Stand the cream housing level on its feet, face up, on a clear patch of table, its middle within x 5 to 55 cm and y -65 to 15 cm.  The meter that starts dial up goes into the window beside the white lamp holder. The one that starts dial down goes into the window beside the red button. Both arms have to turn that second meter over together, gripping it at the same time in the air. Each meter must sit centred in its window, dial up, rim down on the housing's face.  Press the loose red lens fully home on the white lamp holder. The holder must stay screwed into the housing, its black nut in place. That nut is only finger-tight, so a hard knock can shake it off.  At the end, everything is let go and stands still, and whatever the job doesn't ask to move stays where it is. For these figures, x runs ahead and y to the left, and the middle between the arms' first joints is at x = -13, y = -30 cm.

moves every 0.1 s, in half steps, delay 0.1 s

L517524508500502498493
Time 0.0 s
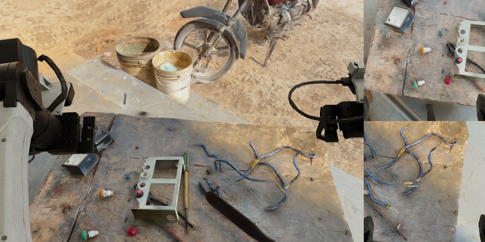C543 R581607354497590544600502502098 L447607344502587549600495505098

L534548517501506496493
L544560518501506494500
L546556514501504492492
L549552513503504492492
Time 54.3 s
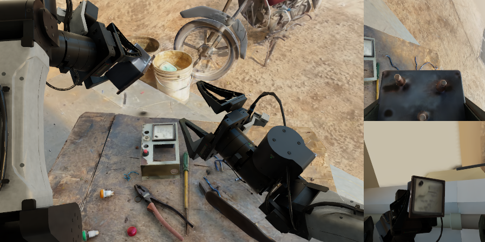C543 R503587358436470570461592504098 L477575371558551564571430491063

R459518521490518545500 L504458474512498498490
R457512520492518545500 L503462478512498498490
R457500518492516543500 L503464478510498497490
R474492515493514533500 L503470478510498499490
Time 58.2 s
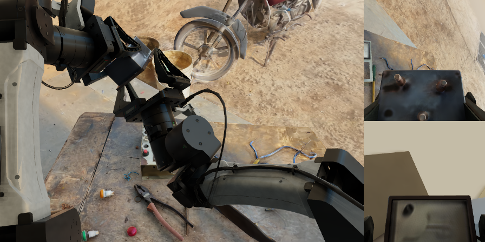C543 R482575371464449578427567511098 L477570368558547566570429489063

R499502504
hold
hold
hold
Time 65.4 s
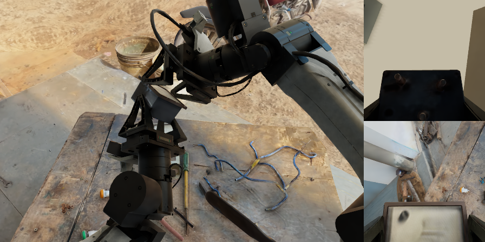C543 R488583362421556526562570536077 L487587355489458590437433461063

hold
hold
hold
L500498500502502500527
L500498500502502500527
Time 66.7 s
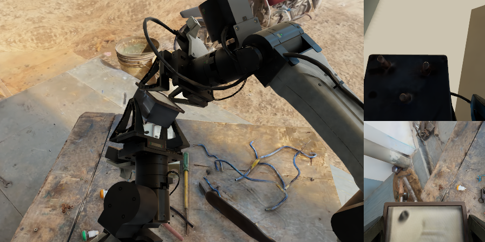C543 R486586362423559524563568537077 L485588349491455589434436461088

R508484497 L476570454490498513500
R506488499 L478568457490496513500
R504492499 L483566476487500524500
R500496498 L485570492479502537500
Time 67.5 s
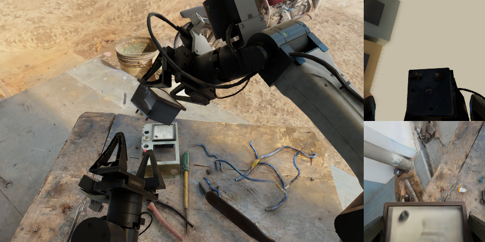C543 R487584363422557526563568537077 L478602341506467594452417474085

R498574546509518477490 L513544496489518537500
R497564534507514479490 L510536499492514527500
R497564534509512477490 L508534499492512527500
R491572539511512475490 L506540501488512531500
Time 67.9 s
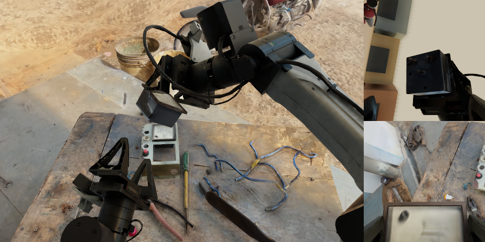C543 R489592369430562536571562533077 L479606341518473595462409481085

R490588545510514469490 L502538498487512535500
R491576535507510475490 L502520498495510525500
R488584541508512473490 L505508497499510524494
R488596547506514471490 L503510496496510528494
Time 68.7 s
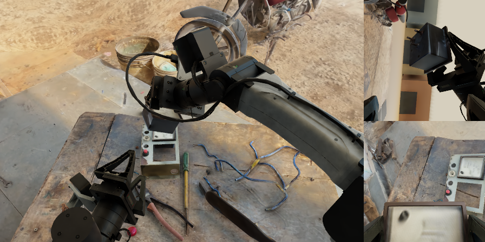C543 R488610382449569552586544526077 L479615340532492594485401496080

R489604551509516467490 L494516497495510534500
R493596535504512470490 L498508498498510526500
R495600536504512468490 L502506498498510526493
R495596540506514469490 L498516500494510529493
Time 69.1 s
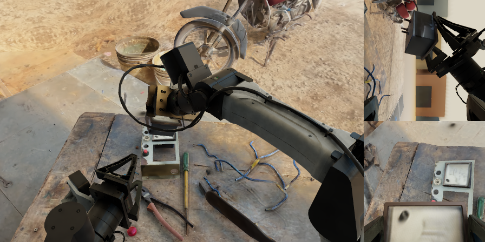C543 R488619388461571559592534521077 L479618340537499593498400500078

R492604547509516465490 L494522501491510533500
R493594533504512468490 L495514503496508526500
R495594534504512468490 L498512502498510528500
R495588538508514469490 L494518501494510531500
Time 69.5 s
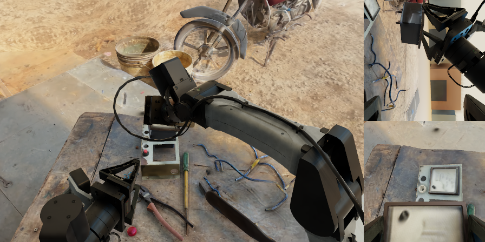C543 R487630395473572564596523515077 L479622339541509591510401506075

R494598546511516467490 L490524503493510535500
R493610537506514469490 L490526503492512541494
R494608529506512473490 L490530503492516545494
R496576518505508478490 L491520505497512538500
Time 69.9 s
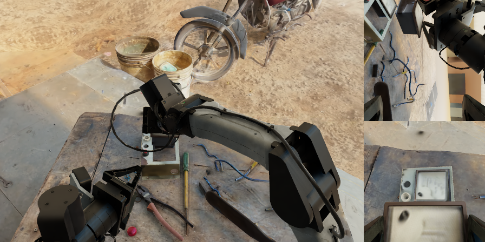C543 R487643401485571569599513508077 L478627339544525586526405514071

R497568504502504482490 L489520505499514540500
R498572498500500484490 L486528500494514546500
R497574494498500486490 L484534502489516551494
R497574492494498483490 L483536504491518553494
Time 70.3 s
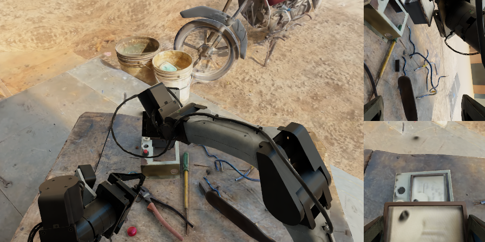C543 R487647403488569572599511506077 L478633337546539580544412518069

R497566492494498485490 L479536507492518555494
R495560491496498485490 L477540505492518557500
R495554491496498487490 L475542505492518559495
R495550491496498485490 L475542505490518561500
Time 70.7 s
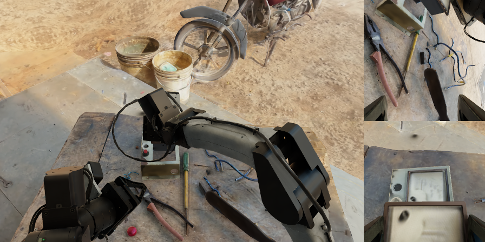C543 R487650403488569571599511506077 L477639337543556571565426519063

R495548491496498485490 L473542504490516561495
R495548491496498487490 L469542506490516561500
R495548491496498487490 L467544504488514561495
R497542492495498489490 L465544503486514561500
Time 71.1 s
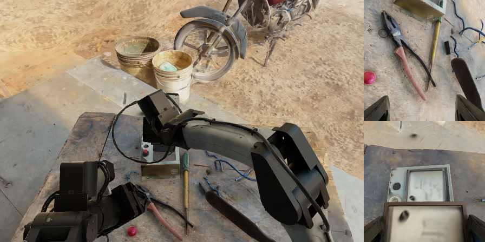C543 R487653402490570571599508506077 L476646336534571562583446516059

R499524496497498492490 L465544503486514561495
R502506500 L463542503486514561500
R502496502 L464542501486514561495
R500496502 L462542501486514561495
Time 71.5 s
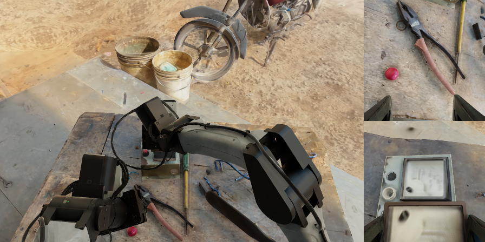C543 R487657402492571570600505507077 L475654335521584550595469511055

R500496502 L465546505491510549500
R500496502 L468540510497506538500
R500496502 L475540509498502528500
R500496502 L476548497493502523500
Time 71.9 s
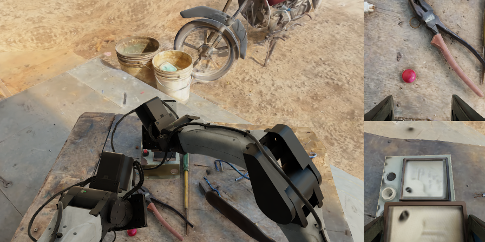C543 R487657402492571570600505507077 L473658337510587549599485506053

R500496502 L479550491491502521500
R500496500 L481546489491502519500
R500496502 L483542490492502517500
R500496502 L481542489492500515500
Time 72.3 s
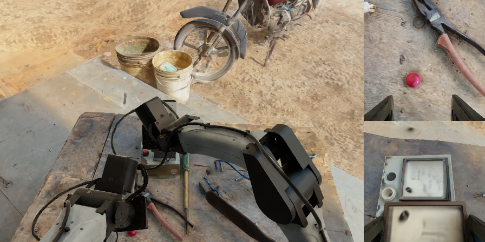C543 R487657402492571570600505507077 L473662337507588547599489505053

R500496502 L481542489492500515500
R498494502 L483540490492500515500
R498496502 L484534488492500515500
R498496502 L484528488494500513500
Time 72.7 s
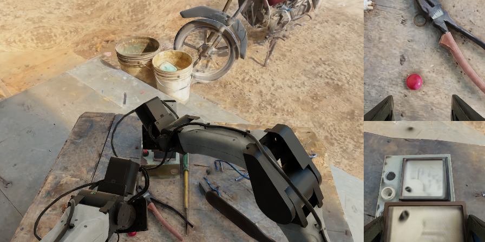C543 R487656402492571570600504507077 L473665338506588546599490505053

R498496502 L484524488494500513500
L484524488494500513500
L484524488494500513500
L484524488494500513500
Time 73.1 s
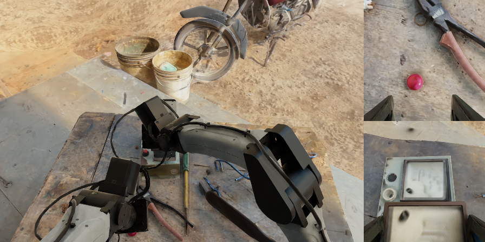C543 R487656402492571570600505507077 L472666337505589546600492505053

L487518490495500509500
L491510495497500506500
L496504497
hold
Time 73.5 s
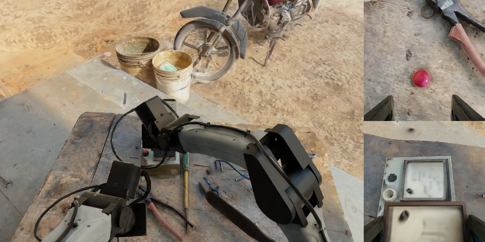C543 R487656402492571570600505507077 L471668336502590544600496505053

hold
hold
hold
R498510500 L497518506
R498518500498500500490 L494534511500498500500
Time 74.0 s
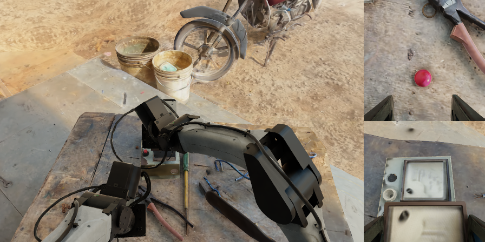C543 R487656402492571570600505507077 L471668337501589545600496505053

R498526500496500497490 L493548509
R498532500 L495550507
R498532500496500497490 L493548507
R500528498496500497490 L493546505
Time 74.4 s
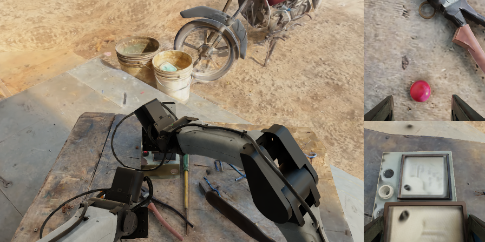C543 R487660402493573568600503507077 L471678340501589545600496504053

R500520500 L494532501
R498522500 L494522499
R498526502498500500490 L495516503
R498526500 L496512501
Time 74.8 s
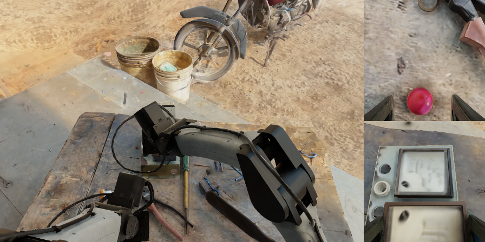C543 R487662402494573568600502507077 L471682340501589545600497504053

R498528500 L494508499
R498524502 L494502499
R498524500498500500490 L494500501
R498524498 L494500501
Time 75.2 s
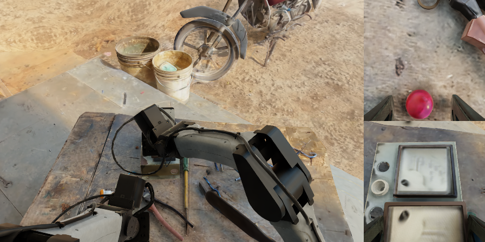C543 R486665402494573568600502507077 L471683340501590544600497504053

R498526498 L496500501
R498524500
R498520502
R500516500
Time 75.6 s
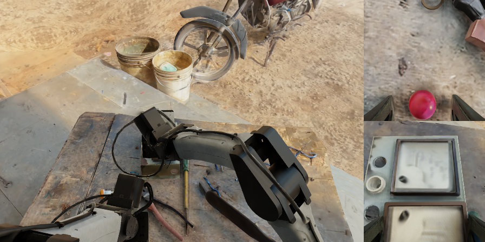C543 R486668403495574567600501507077 L470683340500590544600497505053

R500514498
R500510498
R500510498
R500512498
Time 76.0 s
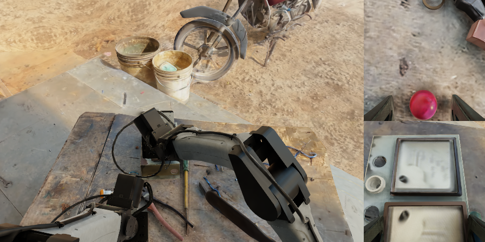C543 R486668403494574567600501507077 L470683340500590544600497505053

R500510498
R503512496
R503512496
R505514495
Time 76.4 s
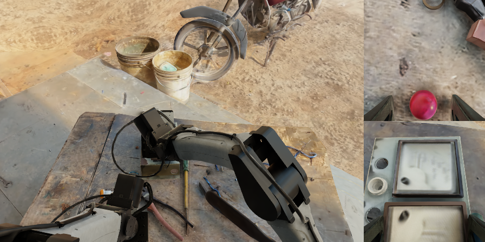C543 R485668403494573568600502507077 L470683340500590544600497505053

R505512495
R503508496
hold
hold
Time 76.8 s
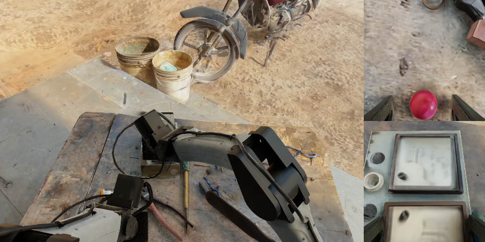C543 R486669402494574567600501507077 L470683340500590544600497505053

hold
R500500500500500498514 L500500500500498500460
R500500500500500498509 L500500500500498500460
R500500500500500498507 L500500500500498500469
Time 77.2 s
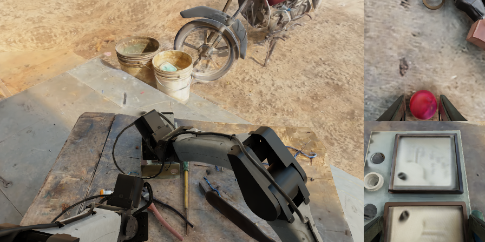C543 R486669402494574567600501507087 L470683340500590544600497505023

L500500500500500500478
L500500500500500500478
L500500500500500500478
hold
R498470502504500503500 L503478510510500497490
R497442504507500507500 L504456519519500496490
R508414503511502512500 L505436525525500495490
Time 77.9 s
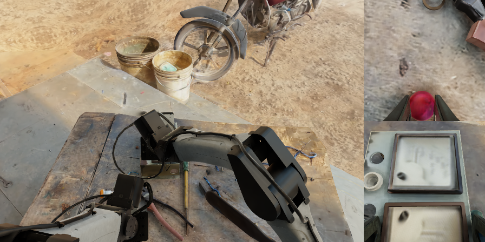C543 R486670402495574567600501507085 L470681341501588547600496506023

R518386502514502514500 L504428527527500496490
R542382488513502512500 L503434523517500496490
R563396470509500509500 L501436522510500497490
R571424469505500505500 L502436527510500497490
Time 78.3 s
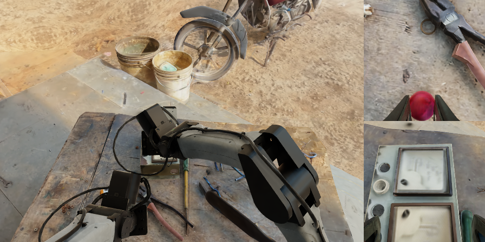C543 R491658399493572569600504506085 L470672343502585553600494506023

R575442470 L502430533510502497490
R575448468502498502500 L501426534508504499490
R569448467 L503428535508506499490
R571440467502496502500 L507436551508516501490
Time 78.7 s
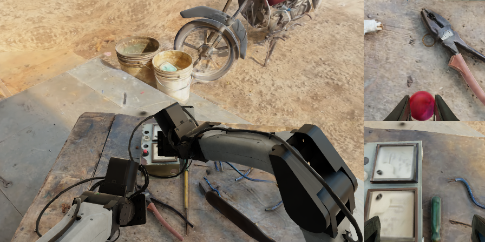C543 R502655394495573568600503505085 L470665346502584554600493506023

R574442464 L508448564506524503490
R569448465502496500500 L507460568502530502490
R572454461500496500500 L509470568499536504490
R574458458498496500500 L512476572499540504490
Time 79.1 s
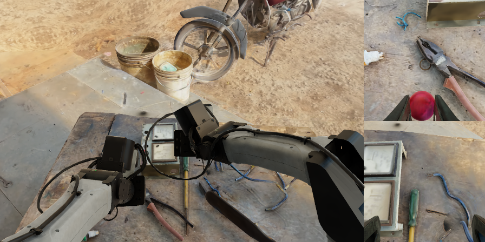C543 R513650389495573568600503505085 L470660356507584553600494497023

R572462459 L515480569501540504490
R566460463500496500500 L514480575501544504490
R561464464 L515478583501548504490
R546472470 L513478570502542502490
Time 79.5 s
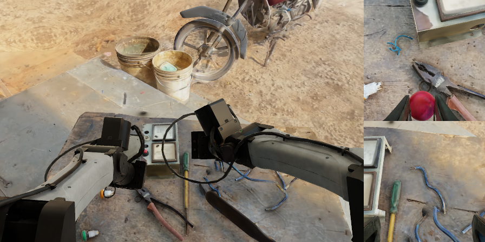C543 R524646383496574567600501504085 L471660367514586549598495479023

R535476477500494500500 L515478571502544502490
R529480478 L516478577502546502490
R525484481 L513478570504540503490
R522482485 L513480568504542503490
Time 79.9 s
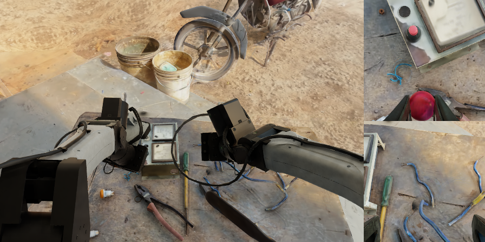C543 R528644381496574567600501505085 L471659378522587543592496462023

R518484486 L514478575504546503490
R516486486 L513478570506540501490
R514486488 L512482572504542501490
R512486489 L512480576502544502490
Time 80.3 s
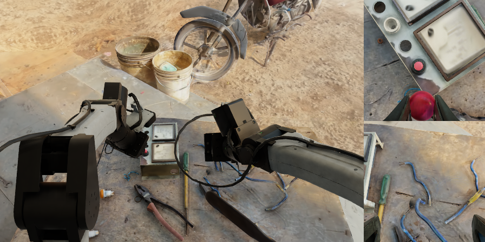C543 R529644380496574567600501505085 L472659387528589536584495446023

R511486491 L511482570506538501490
R509486491 L510484572506540501490
R509486491 L511482570504542501490
R507488493 L511482570508538499490
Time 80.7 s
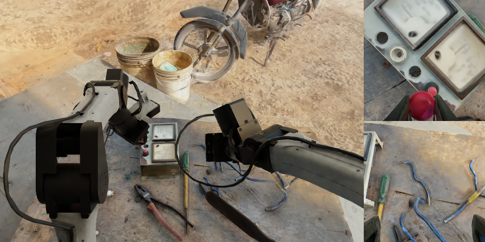C543 R530643379495574567600501506085 L473657399532590528574495432023

R505494497 L510498558506534499490
L510506546504530499490
L508512542506526499490
L508512533504522499490
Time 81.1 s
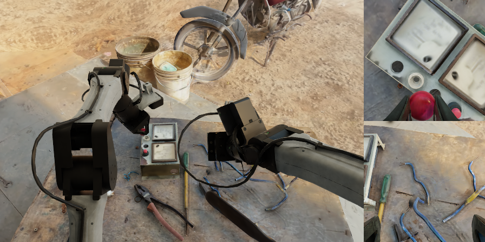C543 R530642379494574567600502507085 L473660407535591523564495423023

L505510521504516499490
L504510515506512497490
L505510507505508497490
L504514503503506496490
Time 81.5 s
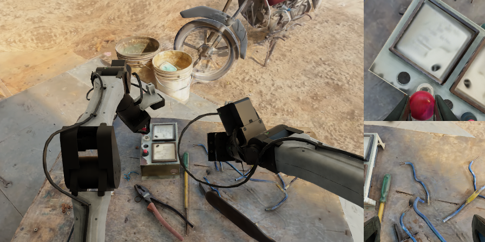C543 R530642379494574567600502507085 L473662410536590524560497420023

L505520497499506496490
L505518495499506496490
L505512497501506496490
L503508496501504496490
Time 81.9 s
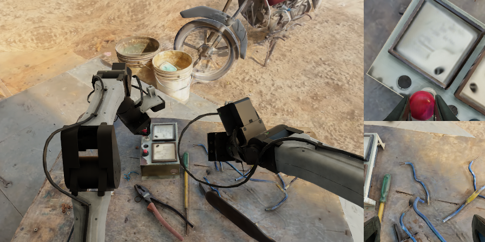C543 R530642379494574567600502507085 L473665410536591523560496420023

L503498496501504496490
L503494496
L500494498
L500494498
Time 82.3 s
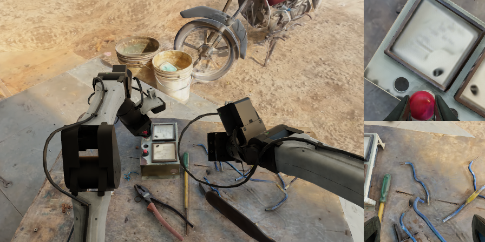C543 R530642379494574567600501507085 L474666410537590522559496419023

L500494498
L502496498
L503496496
L503496496
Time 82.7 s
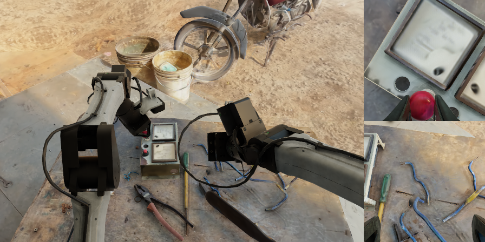C543 R530642379494574567600501507085 L473666410537590522558496419023

L502496498
L500494500
L500494500
L498494500
L498498498
L499500496498500500490
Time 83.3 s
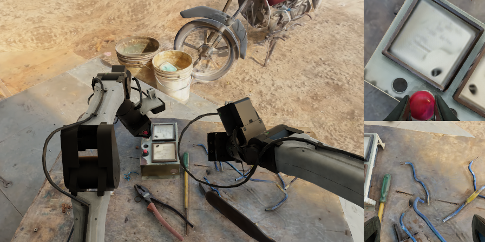C543 R530642379494574567600501507085 L474666409538590521558495419023

L499504496
L498504500498500502490
L500510500
L499512504
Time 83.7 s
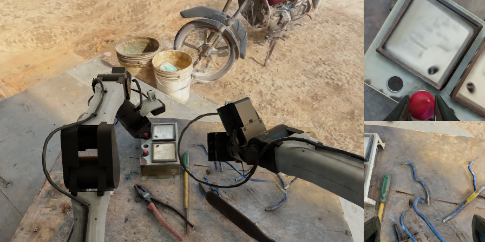C543 R530642379494574567600501507085 L474667409538590520558494419023

L500516502498500502490
L498522500
L500522500
L500522500
L498518500
L498518500
L500518500
L500518500
L498518500
L500516500
L498516500
L500516500
L498514500
L498514500
L500514500
L498512500
